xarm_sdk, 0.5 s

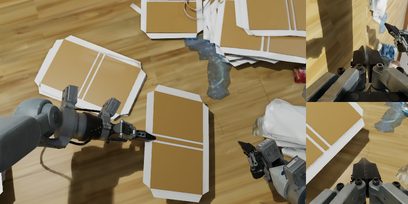R 342 -252 105, 70 32 -63, 42 -91 1, 0. L 394 -29 133, -19 -85 -49, -10 -48 87, 3. Camera 123 22 1209, 32 -6 -95, -19 -98 0
right.set_servo_cartesian([341.9, -251.7, 105.2, 179.5, -50.8, 25.2])
right.set_gripper_position(0)
left.set_servo_cartesian([394.0, -29.2, 132.5, 119.7, 0.3, -12.3])
left.set_gripper_position(23)

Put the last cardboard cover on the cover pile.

right.set_servo_cartesian([341.8, -251.6, 105.1, 179.6, -50.9, 25.2])
left.set_servo_cartesian([394.6, -28.1, 135.5, 119.5, 0.4, -12.0])
left.set_gripper_position(0)
